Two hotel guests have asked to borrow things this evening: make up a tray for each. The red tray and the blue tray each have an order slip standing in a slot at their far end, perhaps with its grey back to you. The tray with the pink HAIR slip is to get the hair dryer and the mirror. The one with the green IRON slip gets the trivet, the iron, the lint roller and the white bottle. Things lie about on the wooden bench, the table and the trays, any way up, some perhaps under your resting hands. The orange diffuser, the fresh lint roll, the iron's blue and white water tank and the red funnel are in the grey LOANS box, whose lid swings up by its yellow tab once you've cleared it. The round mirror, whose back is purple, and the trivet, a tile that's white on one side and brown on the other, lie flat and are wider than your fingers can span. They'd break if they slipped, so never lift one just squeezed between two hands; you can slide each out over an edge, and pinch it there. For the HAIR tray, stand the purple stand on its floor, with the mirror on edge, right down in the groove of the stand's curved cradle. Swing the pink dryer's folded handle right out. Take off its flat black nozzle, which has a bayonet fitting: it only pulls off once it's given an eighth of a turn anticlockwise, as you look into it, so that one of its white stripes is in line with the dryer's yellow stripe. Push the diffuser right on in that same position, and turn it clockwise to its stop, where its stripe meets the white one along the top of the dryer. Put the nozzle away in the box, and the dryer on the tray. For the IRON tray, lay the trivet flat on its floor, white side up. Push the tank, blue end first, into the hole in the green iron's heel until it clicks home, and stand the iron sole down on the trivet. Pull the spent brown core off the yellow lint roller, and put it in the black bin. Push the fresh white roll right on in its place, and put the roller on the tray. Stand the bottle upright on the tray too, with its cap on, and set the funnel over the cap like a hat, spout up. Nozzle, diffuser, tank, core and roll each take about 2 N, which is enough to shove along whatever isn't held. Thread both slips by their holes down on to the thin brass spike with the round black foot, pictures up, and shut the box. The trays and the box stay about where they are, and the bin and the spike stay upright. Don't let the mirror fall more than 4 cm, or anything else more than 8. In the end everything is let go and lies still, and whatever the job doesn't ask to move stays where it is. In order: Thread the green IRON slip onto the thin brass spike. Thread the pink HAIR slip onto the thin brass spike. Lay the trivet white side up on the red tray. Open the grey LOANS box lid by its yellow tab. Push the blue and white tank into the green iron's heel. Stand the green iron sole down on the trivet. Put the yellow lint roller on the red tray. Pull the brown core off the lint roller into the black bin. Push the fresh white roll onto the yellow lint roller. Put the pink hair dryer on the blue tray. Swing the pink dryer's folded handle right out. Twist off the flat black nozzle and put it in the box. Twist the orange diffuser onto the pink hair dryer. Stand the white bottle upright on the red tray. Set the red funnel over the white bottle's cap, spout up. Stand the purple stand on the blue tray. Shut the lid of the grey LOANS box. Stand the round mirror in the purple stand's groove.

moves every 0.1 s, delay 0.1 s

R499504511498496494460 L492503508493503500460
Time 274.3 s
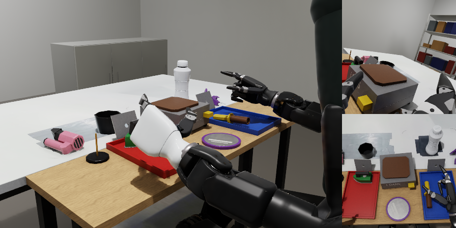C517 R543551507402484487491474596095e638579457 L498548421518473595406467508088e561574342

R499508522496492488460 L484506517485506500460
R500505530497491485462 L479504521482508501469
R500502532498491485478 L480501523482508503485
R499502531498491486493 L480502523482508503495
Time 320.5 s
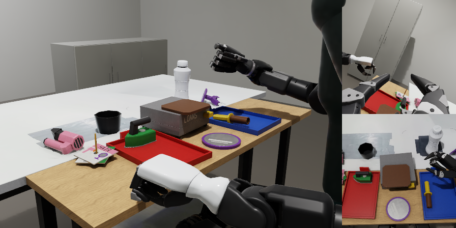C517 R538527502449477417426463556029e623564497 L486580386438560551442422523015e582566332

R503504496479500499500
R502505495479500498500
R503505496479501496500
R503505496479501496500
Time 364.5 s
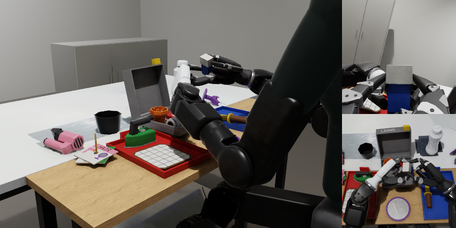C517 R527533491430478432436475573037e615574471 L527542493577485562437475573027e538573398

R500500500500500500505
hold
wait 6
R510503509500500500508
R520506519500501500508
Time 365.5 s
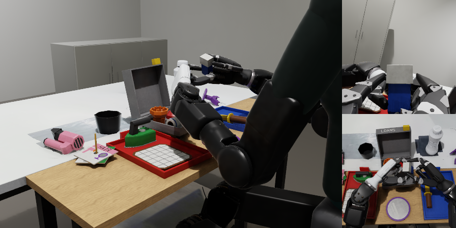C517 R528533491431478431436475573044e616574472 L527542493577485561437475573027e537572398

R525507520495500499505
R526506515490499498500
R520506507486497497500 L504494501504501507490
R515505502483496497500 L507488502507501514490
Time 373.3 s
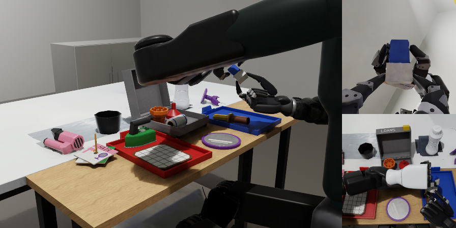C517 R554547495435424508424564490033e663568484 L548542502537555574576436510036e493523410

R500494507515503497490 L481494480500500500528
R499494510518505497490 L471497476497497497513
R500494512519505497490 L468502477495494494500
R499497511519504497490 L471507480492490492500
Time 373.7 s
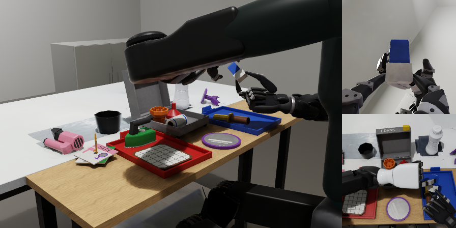C517 R554546497432426496426567506033e663566487 L542541496538556574574434512061e489521404

R500498512519504497490 L474509483490488490500
R499499513518505497490 L475510485490488489500
R499499513518505497490 L475511485490488489500
R499501512519505497490 L475511486490487489500
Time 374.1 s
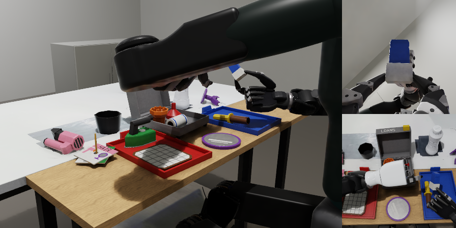C517 R554546500429433481430566528033e664563492 L533544490536561571561427531061e486523394

R500501512519505497490 L475511486490487489500
R500501513518505497490 L475511486490487489500
R500501512518505497490 L475511486490487489500
R499502512519505498490 L475511486490487489500
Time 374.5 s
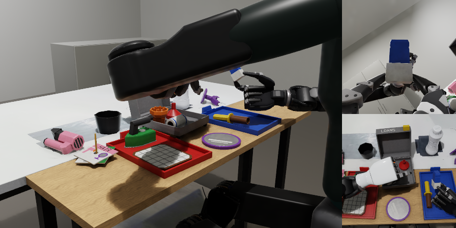C517 R553547503424443468436558549033e664561496 L524547485534565568542425551061e485524385

R499502512519504498490 L475511486490487490500
R499503512518504497490 L475511486490488490500
R500502512518505497490 L476511487490488489500
R500502512518505497490e500499502 L475511487490487490500
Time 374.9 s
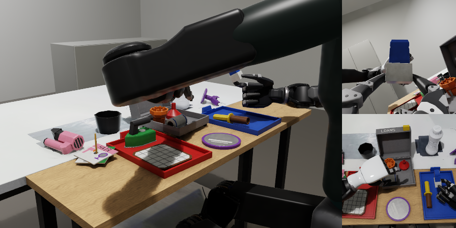C517 R553549507420456459441545567033e664558499 L515551480533569564520429567062e485524378

R500503511518505497490e500500500 L476510486490487490500
R500505511517505497490 L476510486490487489500e502503482
R499506509517504497490 L475510486490488489500e502503483
R499505510518504497490 L476511486490488489500
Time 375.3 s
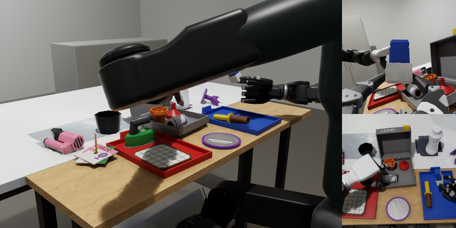C517 R553551510415472455448527581033e665557500 L506555476534573559497438578062e485524372

R499504511518505498490 L475511486490487490500
R500504511518505498490e499502499 L475510487490487490500
R500505510518504497490e499503498 L476509487490487490500
R500506511517505497490 L475509487490488490500
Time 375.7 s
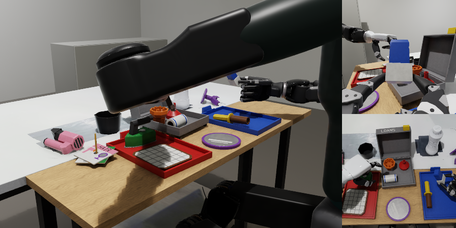C517 R553553514412488454453505588033e665556501 L497559471536576555475452584062e485523368

R499509510516505497490 L475509486490488489500
R499508510517504498490 L474510487490487490500e501501493
R499508510517504498490 L474509487490487490500e501501494
R499507510517504497490 L476509487490487489500
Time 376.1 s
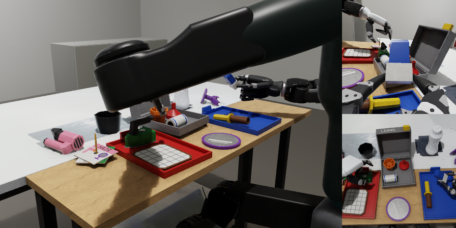C517 R553557518409504459459484590033e664556501 L489563466539577550455469584062e485522365

R499508509517504497490e497505496 L475510487490487490500
R499503506510503499490e497506495 L483505492494492495500
R499504506507503500490 L486503494495494495500
R499508503510502499490 L486503494494493493500
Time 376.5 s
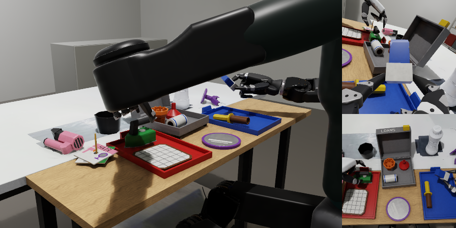C517 R553559521407515466462467586033e663557501 L482567462542578546440486579062e484522365

R500508505510502499490 L483503494494492494500
R499505503506502499490 L488501496497495497500
R499505502504502500490 L493502498498497498500
R499506501505501500490 L495505498498497498500
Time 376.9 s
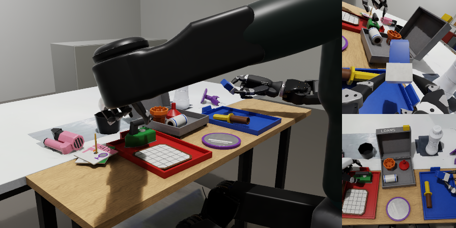C517 R553562523407521471464457583033e663557501 L477568460544578544434495575062e484521365

R499507502505501499490 L495506499498497498500
R499506502505501499490 L497507499498497498500
R499505502505501500490 L498508499498498497500e498496504
R499505501505501500490 L499508500498498497500e498495505
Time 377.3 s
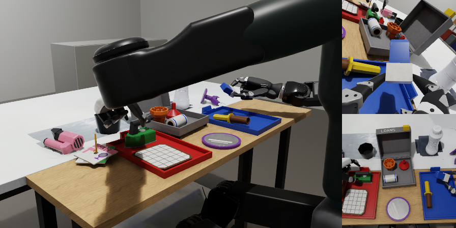C517 R553565524407525474465451580033e663558501 L475571459544578544431498572062e484521366

R499503501503501500490 L496503500
L497499502
L499498502
R498499499 L499498502
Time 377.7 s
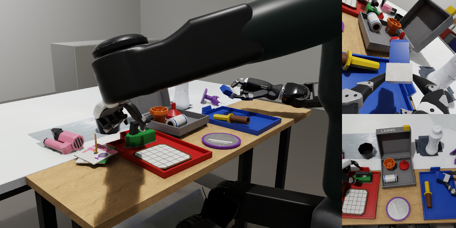C517 R553566525407527476465448578033e662558501 L474573459545578543430501571062e484520367

R499500499 L500498502
R499500499 L500498502
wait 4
L502507502
L504513503
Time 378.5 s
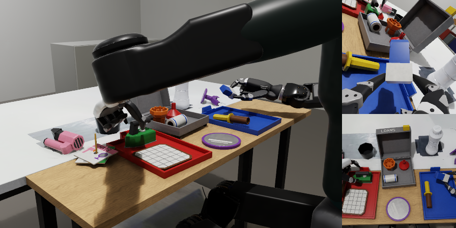C517 R553566525407526476465448578033e662558500 L474572459545578544430500571062e484520367

L505515503
L504515501
L503513500
L503511500
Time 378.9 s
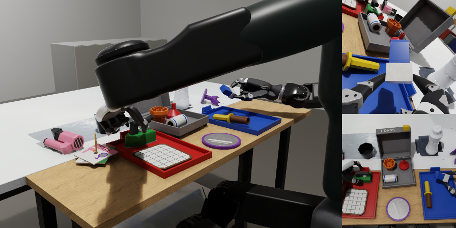C517 R553566525407526476465448578033e662558500 L475576461544578545429500571062e484523369

L503510499e499498503
L503510499e499497503
L502509500
L500505502
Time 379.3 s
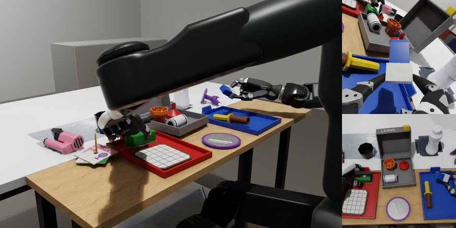C517 R553566525407526476465448578033e662558500 L476580461545578544429501571062e484523370

L502503502
L501502500
L500502499
L500502499
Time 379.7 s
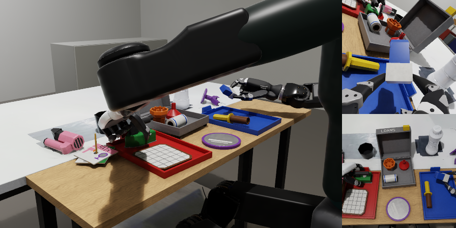C517 R553566525407526476465448578033e662558500 L477581462545578544429501571062e484524370

L501502499
L501502499
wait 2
L500500500500500500460
L500500500500500500460
L500500500500500500460
L500500500500500500460
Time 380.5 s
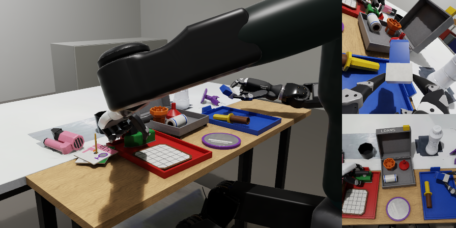C517 R553566525407526476465448578033e662558501 L477581462545578544429500571046e484524370

L500500500500500500460
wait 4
R494502504497497495490 L500487500
R487504508493495489490 L500474500
R485501512494495488490 L506466507501502499490
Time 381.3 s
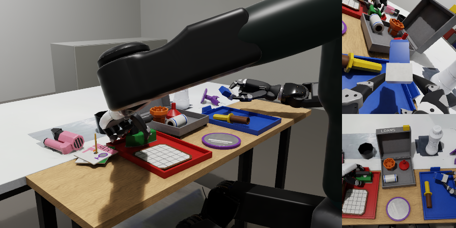C517 R551568524409529472460454579033e661557502 L478580462546578543430501571046e484523371

R486497514496495490490 L507462514502502500490
R488497512497496492490 L509467516502503500490
R489498511497496492490 L514472520502504499490e495481516
R489498509495496492490 L518476524501505499490e495479522
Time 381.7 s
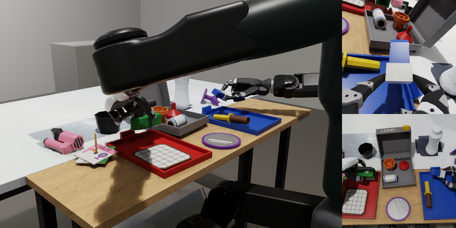C517 R546569527416539463449466579033e655553509 L482568466548577543432502574046e483517373

R489498509495497492490 L517477525501506501490
R488495506498498494490 L520478528502506501490
R487494502499498496490 L523481529501506501490e498472531
R488495500498499498490 L522483528501506502490e500471532
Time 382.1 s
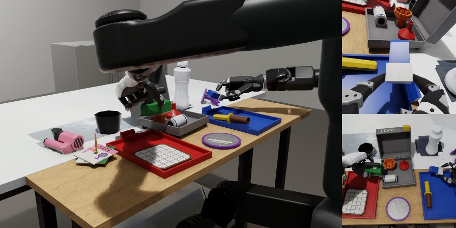C517 R542569529422545457442475578033e650549513 L489562474552576540437502578046e481511381

R490495498 L522481529501506504490
R491496495 L523481531501506505490
R492496493 L523484530501506504490
R495496494 L523486531501505506490
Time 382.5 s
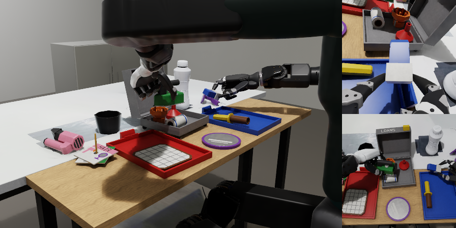C517 R539568529423547456442477578033e648548515 L498558485552577535444500583046e482502394

R498498497 L523489531500504506490e514470542
L524489529500506507490
L523489530501505508490
L522493527501504508490e521475538
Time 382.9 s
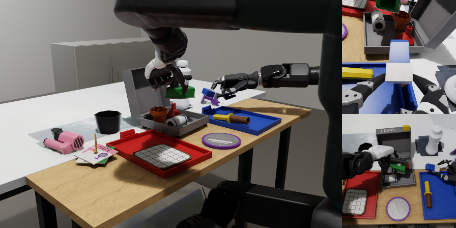C517 R538568528423546456442477578033e647548515 L507555495549581532449497586046e487494408

L519496523500504508490
L516494520500503506490
L510495514501501503490
L507497511500500505490
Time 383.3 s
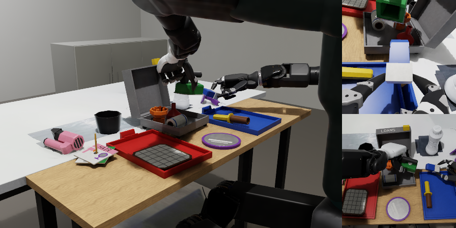C517 R538568528423546456442478578033e647548515 L514554503544585530453493588046e494488420

L505500509500498506490e518480521
L506499509500499507490
L507497509500500506490
L506497508500500504490
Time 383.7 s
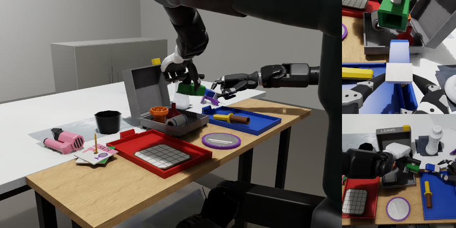C517 R538568528423546456442478578033e647548515 L516556506538587530452491587046e499483426

L504498507500499505490
L502499506500494509490e533475526
L502498505499490513490
L505495506499492517490
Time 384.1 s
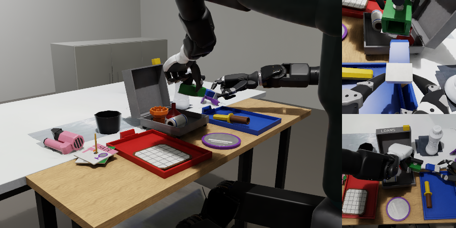C517 R538568527423546456442478578033e647548515 L516557507529590532445488582046e508478434

L507494507499492517490
L505496504499496511490e543486521
L505496504500501506490
L500495502
